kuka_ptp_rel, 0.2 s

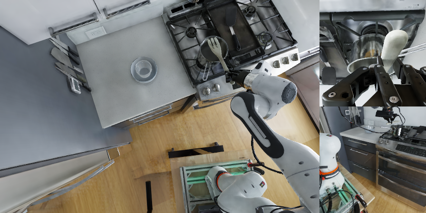R joints 29 -16 -34 -133 12 155 -29, 609 -40 218, 60 14 -79, -22 97 0, 23. Camera 314 361 1017, 18 -1 -98, -11 -99 -1

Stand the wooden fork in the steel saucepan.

PTP_REL {A1 -0.65, A2 3.43, A3 -0.09, A4 5.67, A5 -1.75, A6 -7.71, A7 2.18}
GRIP(0.0)
